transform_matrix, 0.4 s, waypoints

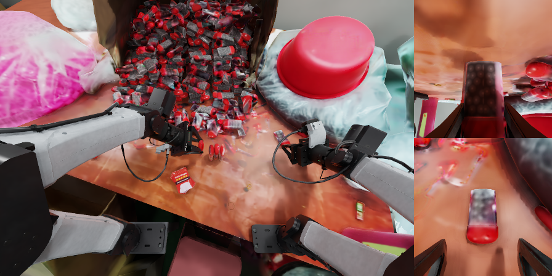R 285 -304 50, 65 24 -72, 33 -94 -2, 69. L 268 31 72, 0 -68 -73, 100 -1 1, 38. Camera 54 1 555, 45 1 -89, 0 -100 0
right matrix: 0.686 0.328 0.649 0.285 0.225 -0.944 0.239 -0.304 0.692 -0.018 -0.722 0.050; gripper: 0.069
left matrix: 0.015 1.000 -0.001 0.268 0.731 -0.011 -0.683 0.031 -0.683 0.010 -0.731 0.072; gripper: 0.038

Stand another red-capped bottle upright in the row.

right matrix: 0.677 0.337 0.655 0.286 0.230 -0.942 0.246 -0.303 0.699 -0.016 -0.715 0.051
left matrix: 0.004 1.000 -0.024 0.263 0.713 -0.020 -0.701 0.027 -0.702 -0.015 -0.712 0.071; gripper: 0.027
